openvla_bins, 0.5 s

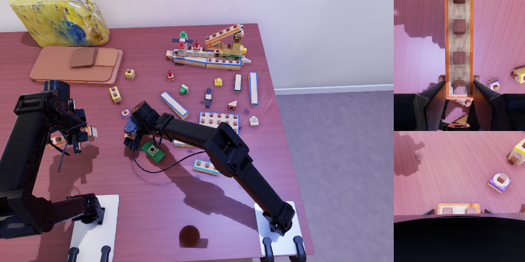R -256 5 936, -68 13 73, 32 -84 45, 81. L -369 2 785, -2 25 97, -24 -94 24, 31. Camera 851, 0 -47 -88

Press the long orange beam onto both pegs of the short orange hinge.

143 128 114 128 128 128 238 131 130 130 129 133 144 0
